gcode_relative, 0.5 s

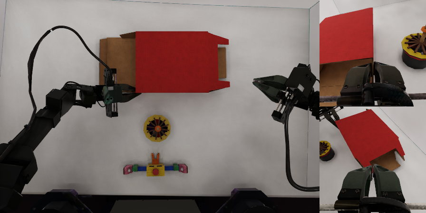R 400 -281 232, 39 66 -64, 86 -51 0, 0. L 399 60 82, 10 -85 -52, -98 0 -19, 3. Camera 298 -4 854, 7 -1 -100, -1 -100 1

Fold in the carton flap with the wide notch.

T2 G91 G1 X12.0 Y-0.3 Z1.3 A-0.1 B9.1 C0.0 S0.0
